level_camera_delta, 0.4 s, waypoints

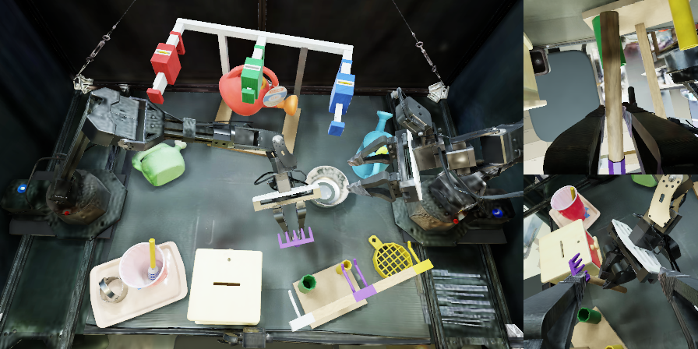R 178 521 266, -86 51 5, 26 33 91, 62. L 89 706 199, 24 52 -82, 97 -17 18, 14. Camera 840, 2 89 45, 100 -2 0

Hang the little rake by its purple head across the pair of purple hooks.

R500500500500500500500 L540461479476488504493
